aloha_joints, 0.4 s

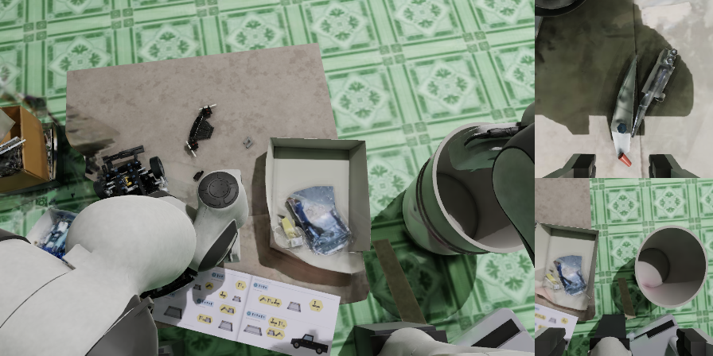R joints -3 -45 -4 -143 -4 99 40, 317 -357 439, 1 -2 -100, 1 -100 2, 78. L joints -39 19 2 -151 -3 170 -78, 339 68 39, 0 0 -100, 100 -1 0, 37. Camera 150 -1 989, 29 -2 -96, -8 -100 0
[-0.673, 0.334, 0.039, -2.633, -0.052, 2.963, -1.359, 0.47, -0.047, -0.779, -0.066, -2.501, -0.063, 1.733, 0.690, 1.00]

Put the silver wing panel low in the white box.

[-0.663, 0.389, 0.029, -2.616, -0.060, 3.003, -1.350, 0.48, -0.047, -0.779, -0.066, -2.501, -0.063, 1.733, 0.690, 1.00]
